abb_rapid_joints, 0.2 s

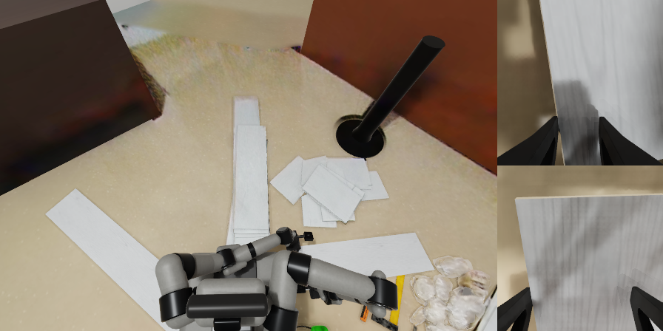R joints -9 107 -82 -117 -25 2 5, 56 -367 110, 15 15 -98, 98 9 17, 71. L joints 2 -28 -68 -61 -34 63 -54, 215 -320 104, -32 -41 -86, -94 2 34, 29. Camera 34 -36 1331, 49 -3 -87, -2 -100 2
T_ROB_R: MoveAbsJ [-9.1,106.5,-82.4,-117.1,-24.6,2.1,5.3], vmax, fine, tool0;
T_ROB_R: g_MoveTo 71.0;
T_ROB_L: MoveAbsJ [2.1,-28.5,-67.7,-61.4,-34.0,63.0,-53.9], vmax, fine, tool0;
T_ROB_L: g_MoveTo 29.3;

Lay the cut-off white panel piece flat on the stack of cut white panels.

T_ROB_R: MoveAbsJ [-12.5,112.3,-82.8,-120.2,-24.7,-3.2,5.4], vmax, fine, tool0;
T_ROB_R: g_MoveTo 69.3;
T_ROB_L: MoveAbsJ [-0.5,-29.5,-71.1,-65.8,-32.5,70.6,-57.2], vmax, fine, tool0;
T_ROB_L: g_MoveTo 27.8;
